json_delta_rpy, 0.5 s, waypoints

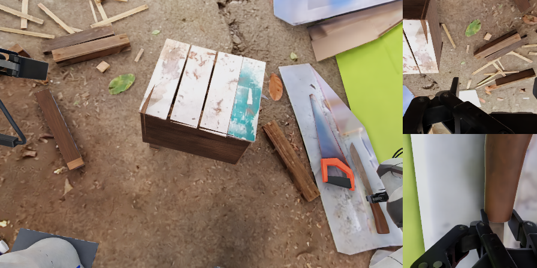R 421 -809 -261, 3 -7 -100, -38 92 -8, 31. L 350 317 299, 46 -1 -89, 0 100 -1, 87. Camera 148 45 732, 34 -11 -93, 19 -97 18

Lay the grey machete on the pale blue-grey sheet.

{"right": {"position": {"x": 0.7, "y": -0.5, "z": 0.1}, "rotation": {"roll": -0.1, "pitch": -0.2, "yaw": 0.0}, "grip": 0.75}, "left": {"position": {"x": 0.2, "y": 27.7, "z": -6.2}, "rotation": {"roll": -1.8, "pitch": 3.2, "yaw": 3.7}}}
